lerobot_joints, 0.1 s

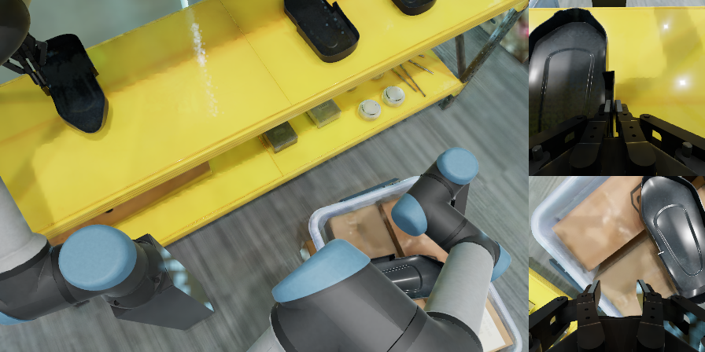R joints -165 -36 77 -130 -90 64, 683 65 -21, 0 0 -100, -76 -65 0, 42. L joints -100 -46 72 -76 -96 173, -2 830 113, -1 -64 -77, -100 2 0, 4. Camera 186 -28 1004, 19 33 -92, 87 -50 0
{"right_j1.pos": -165.4, "right_j2.pos": -36.3, "right_j3.pos": 76.8, "right_j4.pos": -130.1, "right_j5.pos": -90.1, "right_j6.pos": 63.6, "right_grip.pos": 50, "left_j1.pos": -100.4, "left_j2.pos": -46.0, "left_j3.pos": 71.6, "left_j4.pos": -75.9, "left_j5.pos": -95.9, "left_j6.pos": 172.7, "left_grip.pos": 5}

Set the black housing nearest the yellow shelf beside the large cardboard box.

{"right_j1.pos": -167.1, "right_j2.pos": -37.4, "right_j3.pos": 89.3, "right_j4.pos": -141.9, "right_j5.pos": -90.2, "right_j6.pos": 43.5, "right_grip.pos": 50, "left_j1.pos": -100.4, "left_j2.pos": -46.0, "left_j3.pos": 71.6, "left_j4.pos": -75.9, "left_j5.pos": -95.9, "left_j6.pos": 172.7, "left_grip.pos": 0}
